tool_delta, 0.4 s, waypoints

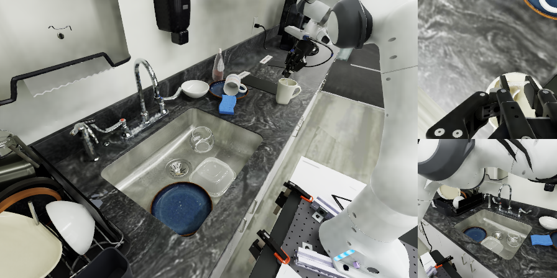R 386 383 929, -36 93 -7, -16 1 99, 25. Camera 543, 3 66 75, 100 -5 0

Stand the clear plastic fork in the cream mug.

R500504505499499500475
